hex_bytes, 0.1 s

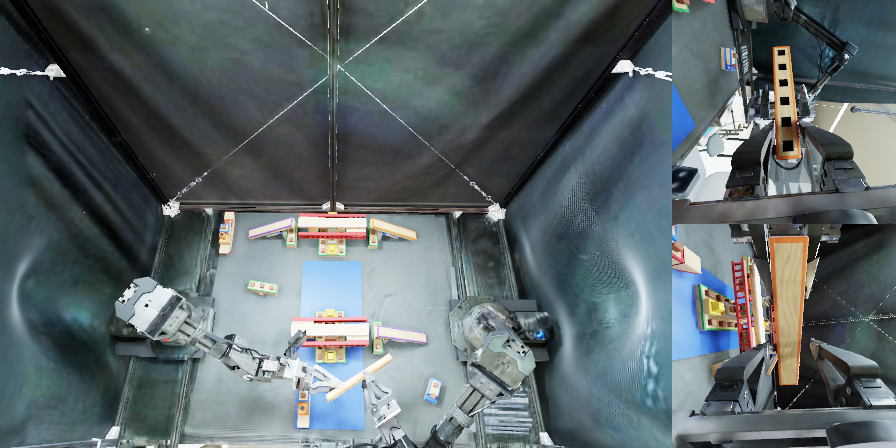R 82 1035 88, -52 9 85, 6 -99 15, 53. L 12 1030 69, 99 3 -15, 5 -99 15, 31. Camera 1233, 1 89 45, 100 -1 0

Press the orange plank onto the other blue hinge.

8017FC801800800800347800800800800800800FFF
